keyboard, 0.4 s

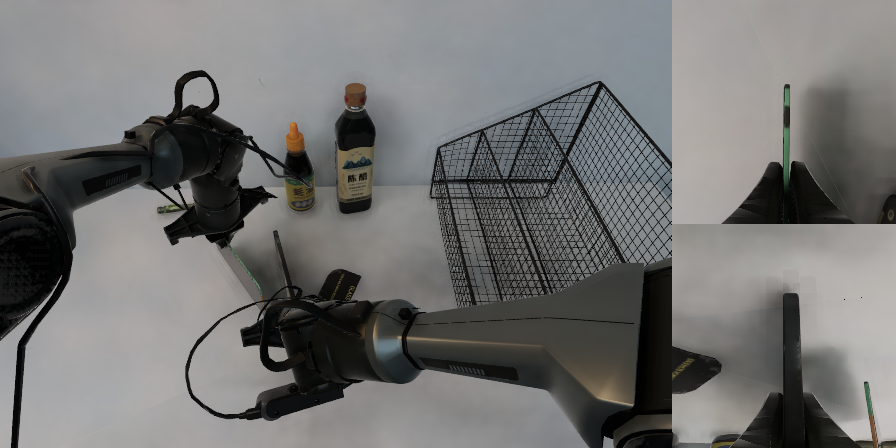R -64 504 303, -20 78 60, -96 -2 -29, 6. L -183 470 421, -19 95 23, 81 2 58, 2. Camera 556, -1 73 69, 100 2 0

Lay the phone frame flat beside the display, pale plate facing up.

R> d22 r29 s5 x6 L> d11 f8 i6 e9 l16 x2
